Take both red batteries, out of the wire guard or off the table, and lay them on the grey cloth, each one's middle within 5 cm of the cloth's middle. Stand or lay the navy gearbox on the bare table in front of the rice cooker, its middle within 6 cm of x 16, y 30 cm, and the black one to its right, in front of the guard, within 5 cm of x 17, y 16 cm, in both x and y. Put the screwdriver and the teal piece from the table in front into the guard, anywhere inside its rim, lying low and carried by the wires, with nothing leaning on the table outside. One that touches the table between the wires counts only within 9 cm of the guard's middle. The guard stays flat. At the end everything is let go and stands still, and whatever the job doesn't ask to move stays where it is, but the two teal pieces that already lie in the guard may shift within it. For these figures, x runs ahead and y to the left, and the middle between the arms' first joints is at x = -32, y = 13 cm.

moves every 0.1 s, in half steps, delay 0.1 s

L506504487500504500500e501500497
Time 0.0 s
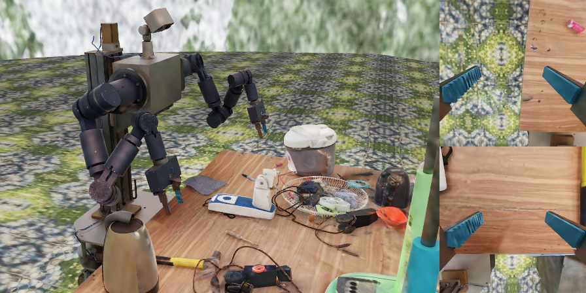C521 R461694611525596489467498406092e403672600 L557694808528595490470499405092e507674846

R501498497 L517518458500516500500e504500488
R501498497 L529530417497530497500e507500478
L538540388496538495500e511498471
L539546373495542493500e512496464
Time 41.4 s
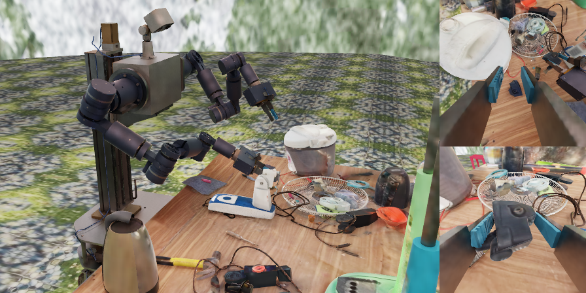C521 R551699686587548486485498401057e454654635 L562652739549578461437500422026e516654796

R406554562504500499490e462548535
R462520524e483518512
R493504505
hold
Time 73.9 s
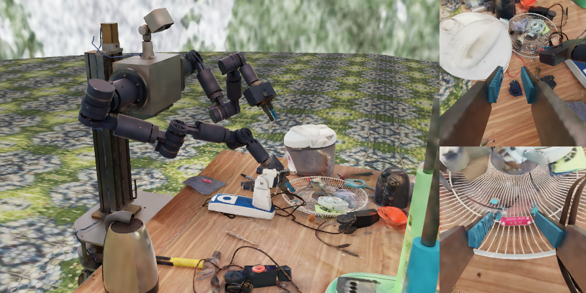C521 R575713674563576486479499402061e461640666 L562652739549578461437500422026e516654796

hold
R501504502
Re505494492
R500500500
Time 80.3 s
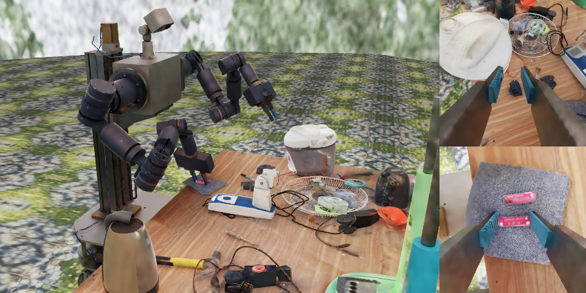C521 R481713706520591535587500451045e449649612 L562652739549578461437500422026e516654796

R501506502
R503504501
R500504500
R500500500
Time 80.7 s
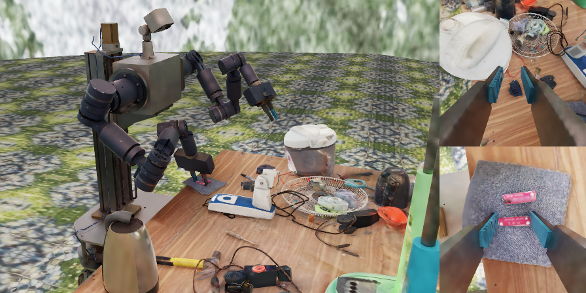C521 R481714706520591536587500451045e449650612 L562652739549578461437500422026e516654796

R500500500
hold
hold
R500500500500500500516
R500500500500500500516
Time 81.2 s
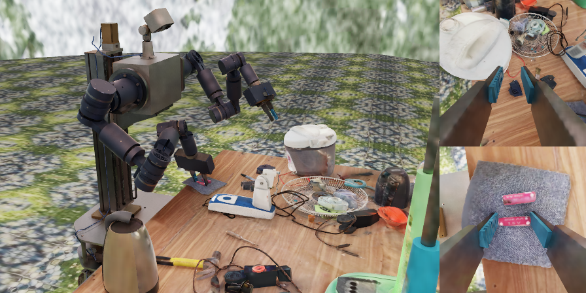C521 R481714706520591536587500451047e449650612 L562652739549578461437500422026e516654796

R500500500500500500510
hold
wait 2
R499488498
R498476494
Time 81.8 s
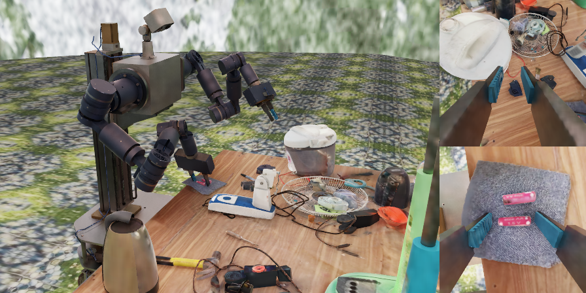C521 R481713706520591535587500451061e449649611 L562652739549578461437500422026e516654796

R487452477500500500492
R476434458500500500492
R472428446500500500482e479488459
R468428441500500500483e473496461
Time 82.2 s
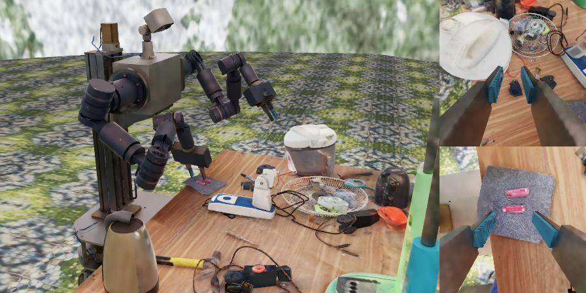C521 R478702699520591535587500451048e448645606 L562652739549578461437500422026e516654796

R473444455500502500487
R479458465500500500491
R491478482e490508495
R501496496e494518506
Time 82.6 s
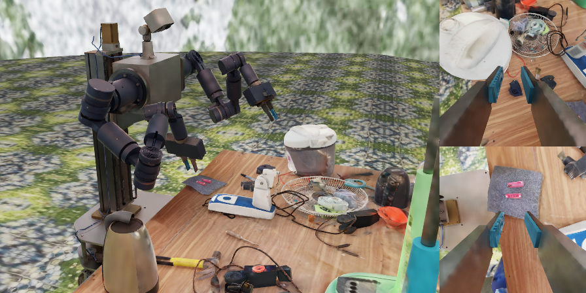C521 R472691690520591535587500451030e444643599 L562652739549578461437500422026e516654796

hold
hold
hold
R506498500500504500500e500502500
R528496496503514497500e494510502
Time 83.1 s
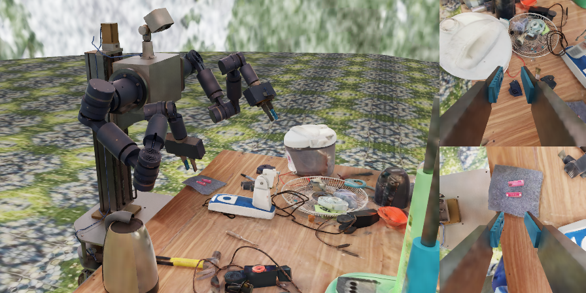C521 R473691690520591535587500450030e443646600 L562652739549578461437500422026e516654796

R556496490508526493500e487520500
R580494479510536492500e481526501
R598494464511546490500e476534504
R608498446513556489500e470540505
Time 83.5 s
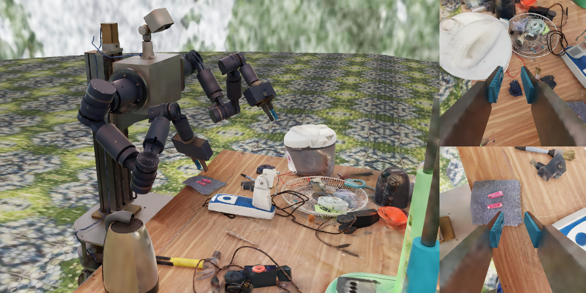C521 R490689685536587534570499429030e439651601 L562652739549578461437500422026e516654796

R614504422513564489500e465542504
R610508398512568487500e460544506
R598516373510570488500e456546508
R581526354507570489500e453546511
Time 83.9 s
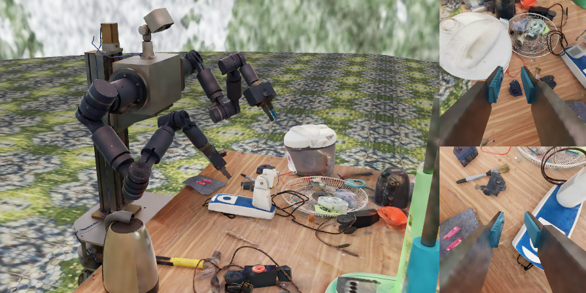C521 R514691664557580517525503403030e431660602 L562652739549578461437500422026e516654796

R561534341505570490500e453542511
R537542333501570491500e451540511
R514544333497564491500e451536511
R494542343495558491500e451532511
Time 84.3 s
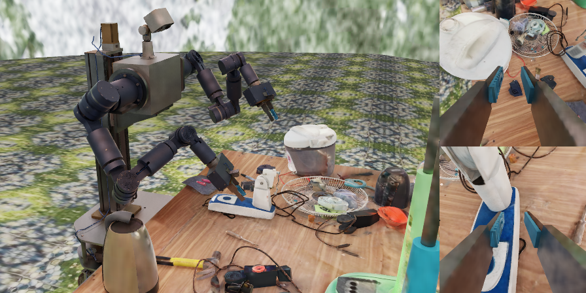C521 R523698633565576490479505402030e422668604 L562652739549578461437500422026e516654796

R478540359494552494500e457526511
R470536377492542496500e463522509
R469528403492532496500e469516507
R473520431492524496500e476512504
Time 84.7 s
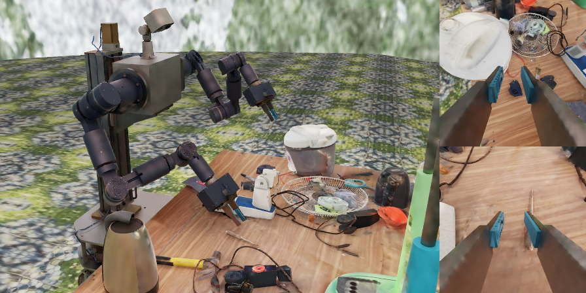C521 R519706603559572463445502416030e414673606 L562652739549578461437500422026e516654796

R484512461496514499500e487506505
R495504485e496502501
hold
hold
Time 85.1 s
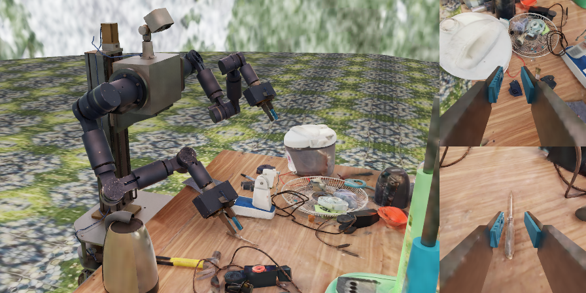C521 R516708595556570455438500422030e411674607 L562652739549578461437500422026e516654796

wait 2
R499502503
R499502504
R499502504501502497500
R499500503
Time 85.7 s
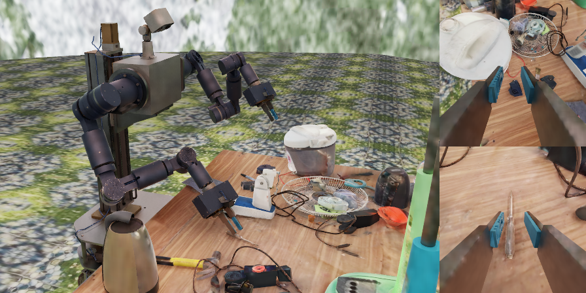C521 R516708595556570455437500422030e411674607 L562652739549578461437500422026e516654796

R499500503
R498502505
R498502505502502499500
R499500504
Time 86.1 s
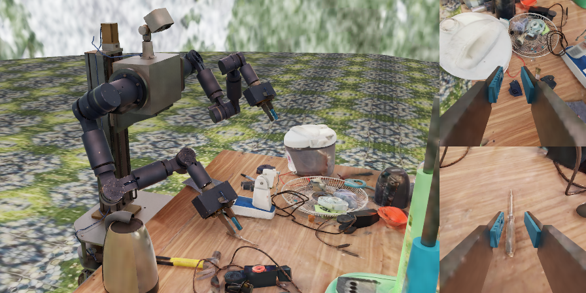C521 R516709596556570455436501423030e410675608 L562652739549578461437500422026e516654796

R499500504
R499502504
R499502504502502499500
R499500504
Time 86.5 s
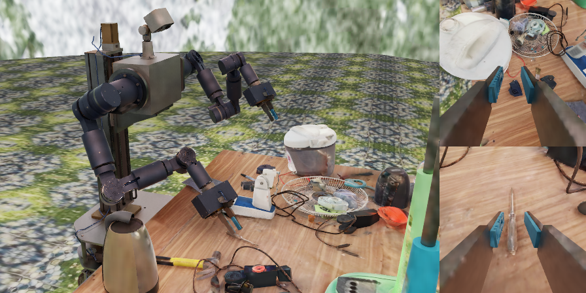C521 R516709597556570455436502423030e410675608 L562652739549578461437500422026e516654796

R499502503
R500504500
R500504500
R500504500
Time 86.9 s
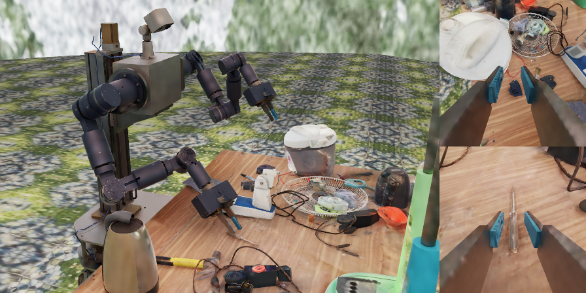C521 R515709598556570455435503424030e410676609 L562652739549578461437500422026e516654796

hold
R500504500
R500506500
R500504500
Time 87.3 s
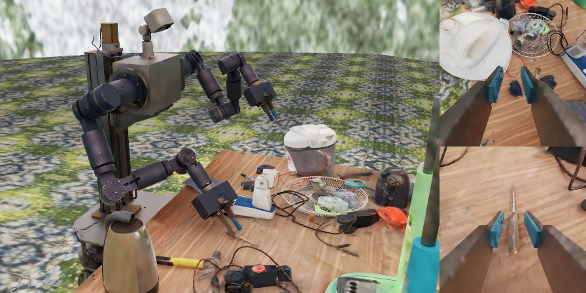C521 R515710598556570455435503424030e410676609 L562652739549578461437500422026e516654796

R500504500
R500504500
R500504500
hold
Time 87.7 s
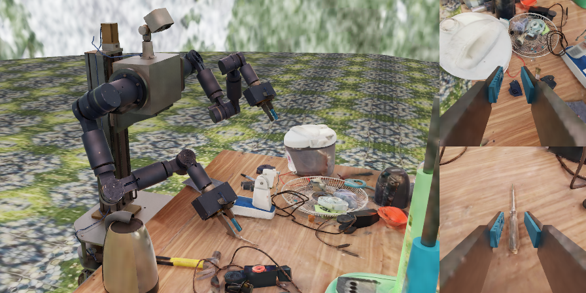C521 R515711598556570455435503424030e410676609 L562652739549578461437500422026e516654796

R500504500
R500504500
R500504500
R500506500
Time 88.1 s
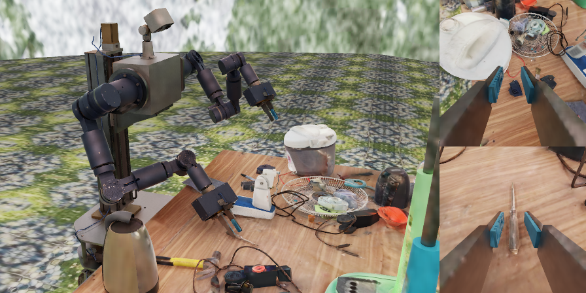C521 R515712598556570455435503424030e410676609 L562652739549578461437500422026e516654796

hold
R500502500
R500504500
R500504500
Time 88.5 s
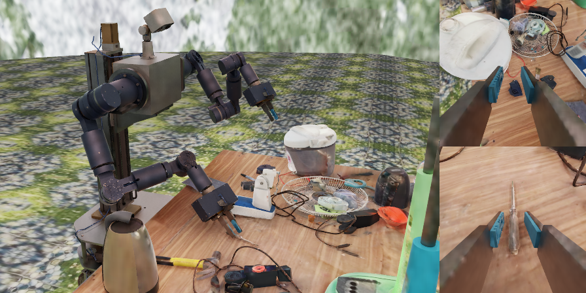C521 R515712598556570455435503424030e409676609 L562652739549578461437500422026e516654796

R500504500
R501504502
R501506502
hold
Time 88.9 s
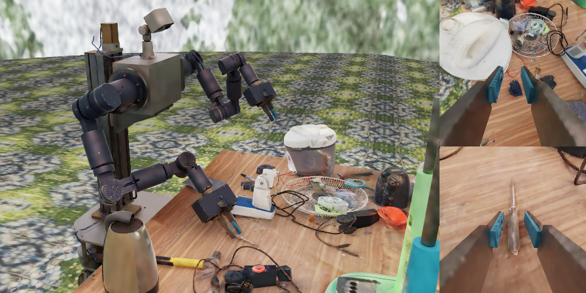C521 R515713598556570455435503424030e409676609 L562652739549578461437500422026e516654796

R500502500
R500504500
R500504500
R500504500
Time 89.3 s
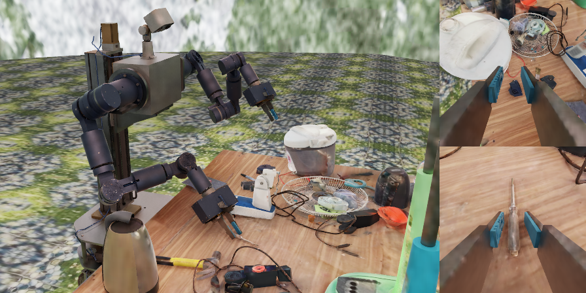C521 R516714597556570455435503424030e409676609 L562652739549578461437500422026e516654796

R500506500
R500506500
R500500500
R500500500
